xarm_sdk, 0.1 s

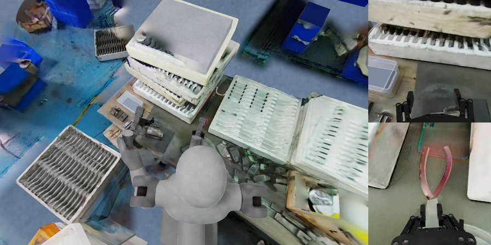R 461 -22 19, 61 -13 -78, -21 -98 0, 19. L 469 335 197, 79 -20 -57, -25 -97 -2, 71. Camera -39 59 1312, 40 2 -92, 7 -100 0
right.set_servo_cartesian([461.3, -22.4, 19.1, 179.9, -38.8, -11.9])
right.set_gripper_position(229)
left.set_servo_cartesian([468.9, 335.2, 197.3, -178.4, -54.9, -16.0])
left.set_gripper_position(850)

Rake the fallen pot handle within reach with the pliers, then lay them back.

right.set_servo_cartesian([458.7, -20.5, 52.6, 180.7, -40.2, -10.5])
right.set_gripper_position(0)
